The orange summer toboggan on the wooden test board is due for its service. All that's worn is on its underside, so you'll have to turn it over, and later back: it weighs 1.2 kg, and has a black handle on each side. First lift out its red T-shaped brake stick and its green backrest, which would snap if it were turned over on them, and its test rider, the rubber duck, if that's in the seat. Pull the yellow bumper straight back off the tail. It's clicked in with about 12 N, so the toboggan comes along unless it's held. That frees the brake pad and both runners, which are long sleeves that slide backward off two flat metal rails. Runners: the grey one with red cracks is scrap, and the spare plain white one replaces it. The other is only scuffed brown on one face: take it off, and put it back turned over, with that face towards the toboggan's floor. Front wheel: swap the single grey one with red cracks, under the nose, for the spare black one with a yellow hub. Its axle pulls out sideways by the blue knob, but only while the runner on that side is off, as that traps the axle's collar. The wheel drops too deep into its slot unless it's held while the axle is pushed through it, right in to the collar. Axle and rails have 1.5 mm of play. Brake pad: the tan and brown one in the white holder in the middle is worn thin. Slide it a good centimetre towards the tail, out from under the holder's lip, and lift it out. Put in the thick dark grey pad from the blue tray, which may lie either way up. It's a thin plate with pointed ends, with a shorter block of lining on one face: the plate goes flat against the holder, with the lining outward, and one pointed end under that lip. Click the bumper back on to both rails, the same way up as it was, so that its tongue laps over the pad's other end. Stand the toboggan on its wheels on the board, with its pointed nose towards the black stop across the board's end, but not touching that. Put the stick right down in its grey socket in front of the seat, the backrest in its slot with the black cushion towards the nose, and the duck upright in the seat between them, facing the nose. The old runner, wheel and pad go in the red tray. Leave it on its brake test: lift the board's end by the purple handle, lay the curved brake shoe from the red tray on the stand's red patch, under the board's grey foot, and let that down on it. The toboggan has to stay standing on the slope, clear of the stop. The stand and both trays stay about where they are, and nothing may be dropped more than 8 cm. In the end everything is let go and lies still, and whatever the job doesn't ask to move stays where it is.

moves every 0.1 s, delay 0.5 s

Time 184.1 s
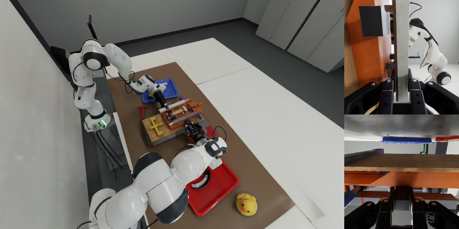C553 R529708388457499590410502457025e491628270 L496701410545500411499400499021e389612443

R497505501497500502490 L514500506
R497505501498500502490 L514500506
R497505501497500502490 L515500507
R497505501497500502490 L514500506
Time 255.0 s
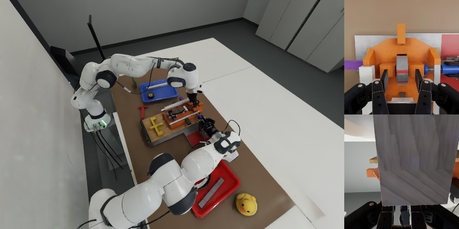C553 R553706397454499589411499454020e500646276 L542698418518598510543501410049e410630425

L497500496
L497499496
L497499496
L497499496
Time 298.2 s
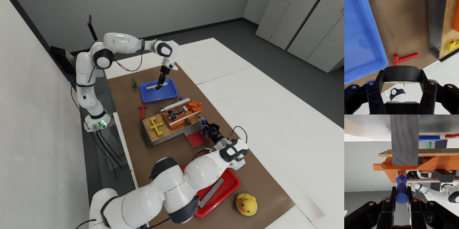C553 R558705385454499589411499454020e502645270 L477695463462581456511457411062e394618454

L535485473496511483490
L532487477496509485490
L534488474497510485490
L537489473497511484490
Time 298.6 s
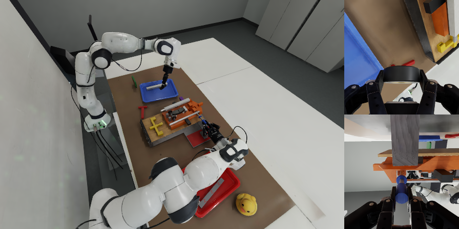C553 R558705385454499589411499454020e502645270 L486690456471586457490453412062e394617452

L534491476497510486490
L537492474497511485490
L541493473497512484490
L538494477498510486490
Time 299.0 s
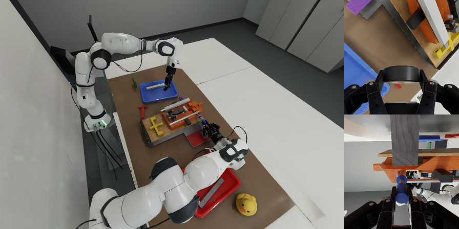C553 R558705385454499589411499454020e502645270 L494689450477588459474454415062e395617450

L540494475498511486490
L543494474499513485490
L538494479499511487490
L540495478500512486490
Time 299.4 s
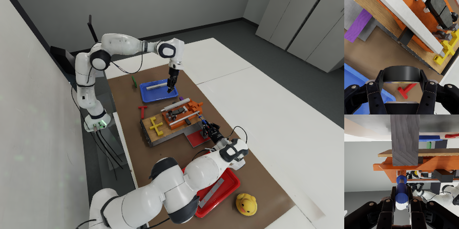C553 R558705385454499589411499454020e502645270 L502688444484591461459458419062e396617448

L542495478502513485490
L538495482502511487490
L540494479503512486490
L543494478503513485490
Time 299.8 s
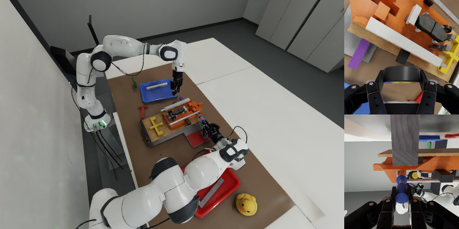C553 R558705385454499589411499454020e502645270 L511688437492592461444464425062e398619447

L538494482503511487490
L539494480503512487490
L539494481503512487490
L539494482503511487490
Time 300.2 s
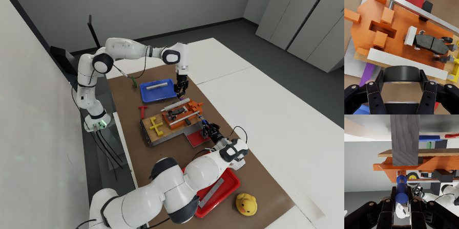C553 R558705385454499589411499454020e502645270 L521688430500593463431473433062e401621445

L535498484503510489490
L530500487502508490490
L526501491502506492490
L522501494501504493490
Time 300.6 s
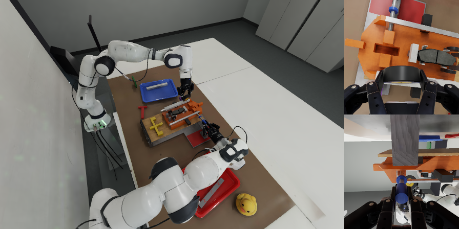C553 R558705385454499589411499454020e502645270 L529688423507594466420485442062e405624443

L516500497500502495490
L513501499500501496490
L510501500
L509503500
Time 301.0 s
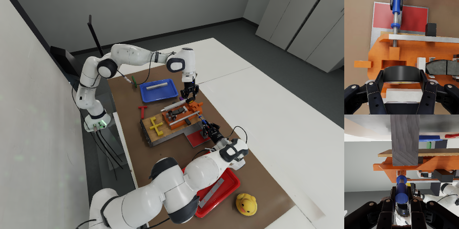C553 R558705385454499589411499454020e502645270 L537689418513594468413495451062e408627441

L508504499
L507502499
L506499499
L505497500
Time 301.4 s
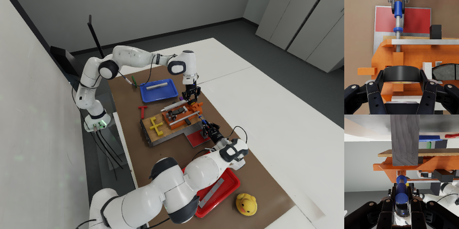C553 R558705385454499589411499454020e502645270 L540692416515594469411499454062e410629441

L505495500
L505495500
L505495500
L505495500
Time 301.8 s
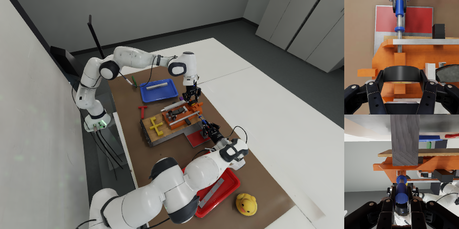C553 R558705385454499589411499454020e502645270 L541694416515594469411499454062e410630441

L505495500
L504495500
L503496501
L502497502
L501497502
L501498501
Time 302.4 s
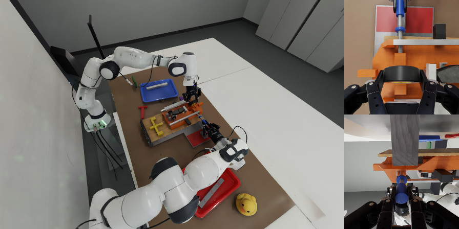C553 R558705385454499589411499454020e502645270 L541694416516594469411500454062e410630441

L500499500
hold
hold
hold
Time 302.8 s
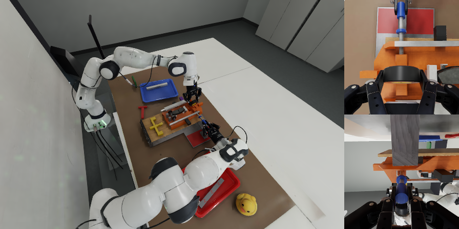C553 R558705385454499589411499454020e502645270 L542693416517593469411501454062e410630441

L499504499
L498508499
L498511499
L498513499
L498514499
L497514499
L497511499
L496507499
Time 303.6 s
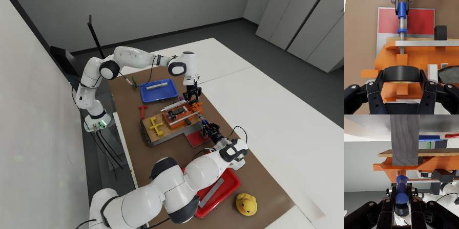C553 R558705385454499589411499454020e502645270 L542693416517593469411501454062e411630441

L496505499
L496503500
L497504498
L498504496
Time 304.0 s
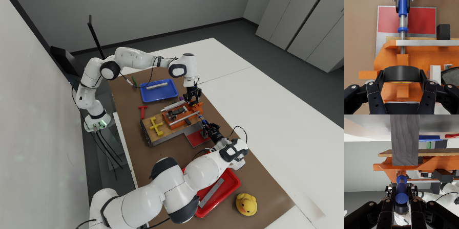C553 R558705385454499589411499454020e502645270 L543696416517593468411500454062e411631441

L499504494
L500505493
L500505494
L501505496
L500506498496499499490
L499507499493499497490
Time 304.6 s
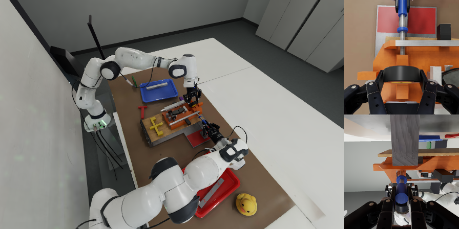C553 R558705385454499589411499454020e502645270 L543697416517593468411500454062e411631441

L498509500489499495490
L495511499486500494490
L492512498485501493490
L490511497486501494490
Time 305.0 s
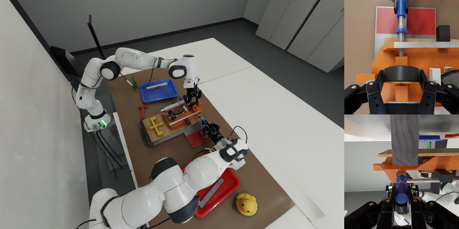C553 R558705385454499589411499454020e502645270 L543697415517593468411500454062e411631441

L488510496489501495490
L487509495491501496490
L488507496493501496490
L488506496494500497490
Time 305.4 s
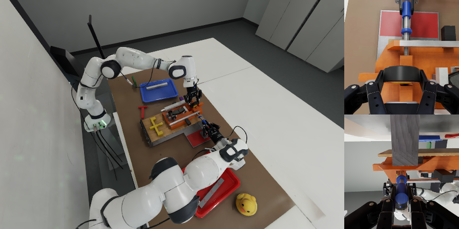C553 R558705385454499589411499454020e502645270 L545700417522589461412501453062e411631444

L488506497494500497490
L489507497494500497490
L489507498495500498490
L489506498497500499490
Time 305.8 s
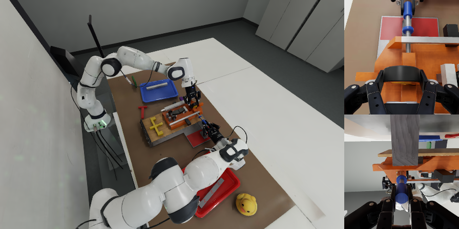C553 R558705385454499589411499454020e502645270 L545704417526583451411500454062e410631448

L490505498
L491504499
L491504499
L491503499
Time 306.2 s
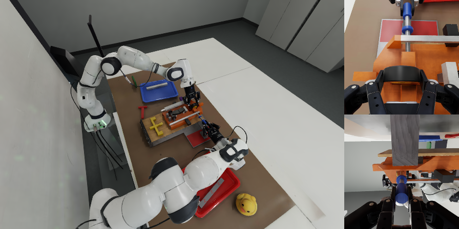C553 R558705385454499589411499454020e502645270 L545705417528580447411500454062e409630450

L491503499
L491503499
L491503499
L491503499
L491503499
L491503499
L493501500
L496499501
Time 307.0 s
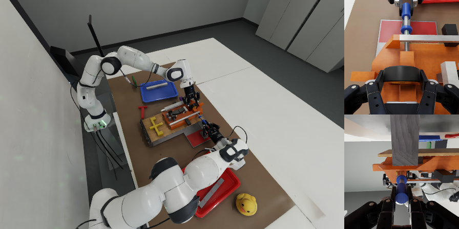C553 R558705385454499589411499454020e502645270 L544706417528580446411500454062e409630450

L499498502
L500498502
L500498501
hold
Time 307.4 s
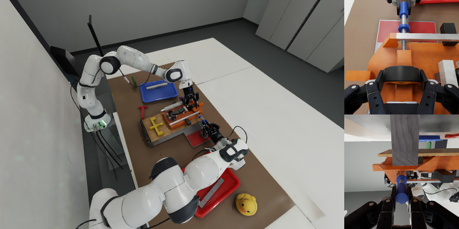C553 R558705385454499589411499454020e502645270 L543707416529579445411500454062e408629450

hold
hold
hold
hold
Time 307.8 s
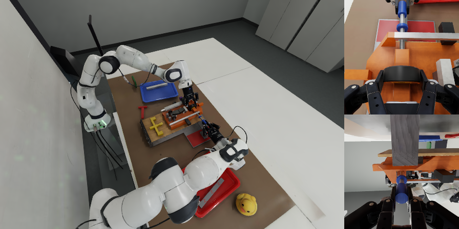C553 R558705385454499589411499454020e502645270 L542707416529579446412500453062e407628450

R499501501
R498503501 L499500500
R498503501
R498503501
R498503501
R498503501
R497502503
R496502505
R496502507
R495502507
R495502508
R495501508
R496501508
R496501508
R497501506
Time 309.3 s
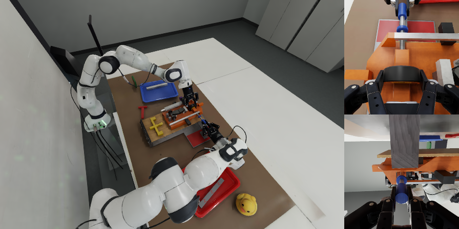C553 R558705386454499589411498454020e502645271 L542706416529579446411500453062e407628450

R498500505
R498500503
R499500503
R499500502
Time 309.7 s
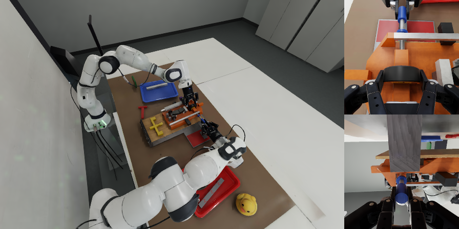C553 R556706389454499589411498454020e502645271 L542707416528579446411500454062e407628450

R499500502
R499500502
R499500502
R499500502
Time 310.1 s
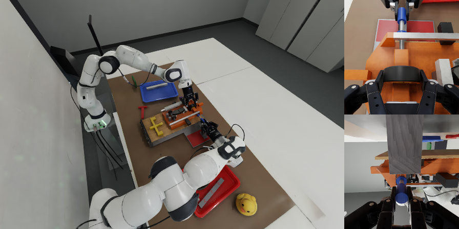C553 R556706389454499589411498454020e502645272 L542707416528579446411500454062e407628450

R499500502
R499500502
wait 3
R501499498
R501499498
R500499501
R499499503
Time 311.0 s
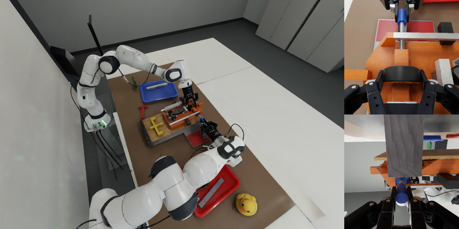C553 R556706390454499589411498454020e501645272 L542707416528579446411500454062e407628450

R497499506
R497499507
R496499508
R496499508
R496499508
R496499508
R496499508
R495499509
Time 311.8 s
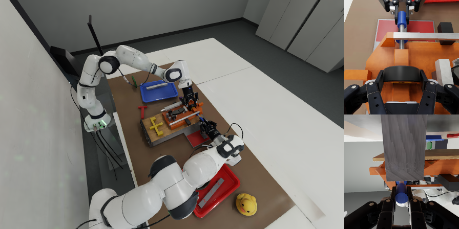C553 R555706392454499589411498454020e501645273 L542707416528579446411500454062e407628450

R494499512
R493499514
R493499513
R494499512
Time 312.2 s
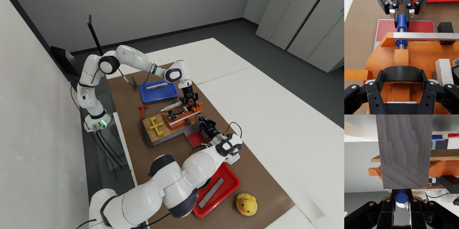C553 R554706394454499589411498454020e501645274 L542707416528579446411500454062e407628450

R494500511
R494500510 L500499498
R494500510 L500499498
R494500510 L500499498
R494500510 L500499498
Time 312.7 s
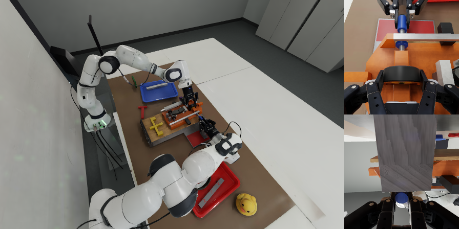C553 R553706395454499589411498454020e501645274 L542707417528579446411500453062e407628450

R494500510 L500499498
R494500510 L500499498
R494500510 L500499498
R494500510 L500499498
R494500510 L500499498
R495500509 L500499498
R495500508 L500499498
R497500505 L500500498
L500500498
L500500498
L500500498
L500500498499500499525
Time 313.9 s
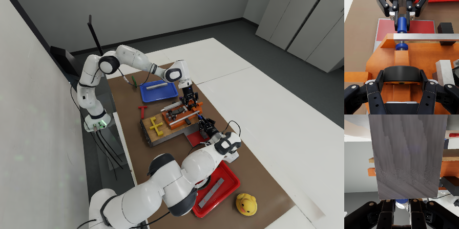C553 R553705397454499589411498454020e500645275 L542707417528579446411500453062e407628450

L500500498499500499525
L500500498499500499525
L499500499499500500518
L498503504500500501506
